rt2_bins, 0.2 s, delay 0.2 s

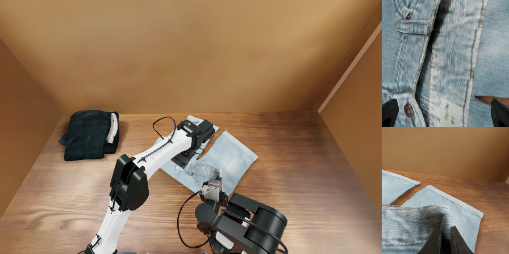R 266 -158 139, 94 -33 -5, -31 -92 23, 9. L 385 -9 126, 28 27 -92, 85 -52 10, 79. Camera -41 -67 838, 64 2 -77, 1 -100 -3

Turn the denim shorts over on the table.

0 128 128 128 128 128 129 255 129 128 121 127 128 126 54
